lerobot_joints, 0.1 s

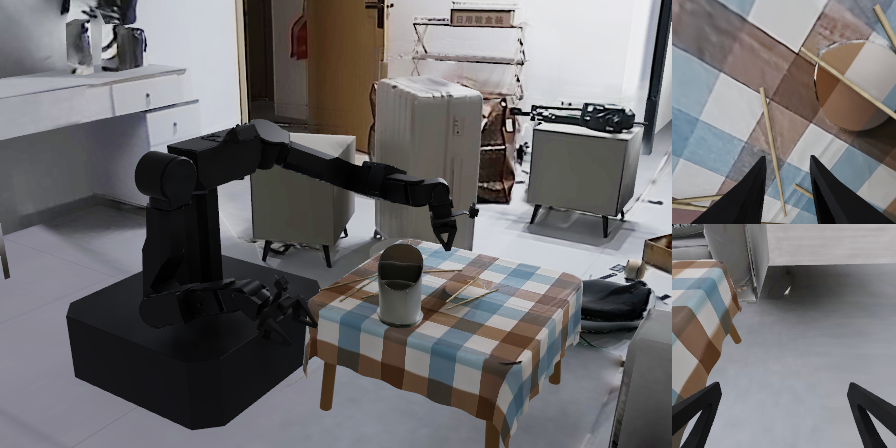R joints 2 4 -2 -113 -6 -1 42, 555 -228 40, 93 0 -36, -1 -100 -3, 99. L joints 61 -40 -55 75 58 57 -89, 667 352 92, 19 4 -98, 51 -86 6, 33. Torso joints 319. Base. Camera 1410 -1406 845, -51 79 -34, 84 54 0
{"right_j1.pos": 2.0, "right_j2.pos": 4.0, "right_j3.pos": -1.9, "right_j4.pos": -113.1, "right_j5.pos": -5.7, "right_j6.pos": -1.1, "right_j7.pos": 42.0, "right_grip.pos": 99, "left_j1.pos": 60.7, "left_j2.pos": -39.8, "left_j3.pos": -54.6, "left_j4.pos": 75.4, "left_j5.pos": 58.3, "left_j6.pos": 57.0, "left_j7.pos": -88.9, "left_grip.pos": 33, "t1.pos": 319.2, "forward.pos": 0.0, "left.pos": 0.0, "turn_left.pos": 0.0}

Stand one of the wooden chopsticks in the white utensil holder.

{"right_j1.pos": 2.0, "right_j2.pos": 4.0, "right_j3.pos": -1.9, "right_j4.pos": -113.1, "right_j5.pos": -5.7, "right_j6.pos": -1.1, "right_j7.pos": 42.0, "right_grip.pos": 99, "left_j1.pos": 64.0, "left_j2.pos": -39.5, "left_j3.pos": -58.5, "left_j4.pos": 67.2, "left_j5.pos": 62.8, "left_j6.pos": 54.9, "left_j7.pos": -89.2, "left_grip.pos": 34, "t1.pos": 319.2, "forward.pos": 0.0, "left.pos": 0.0, "turn_left.pos": 0.0}
